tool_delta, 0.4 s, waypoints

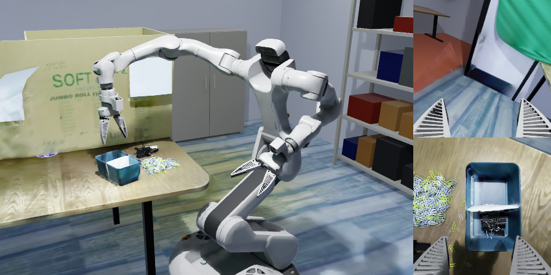R -437 643 1747, 8 99 -6, -71 1 -70, 108. L 144 660 1297, -73 38 -57, -68 -30 67, 119. Base. Camera 816, 0 34 94, 100 0 0

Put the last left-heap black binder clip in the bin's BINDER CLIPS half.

R501501494499500500502 L500500500 B500500500
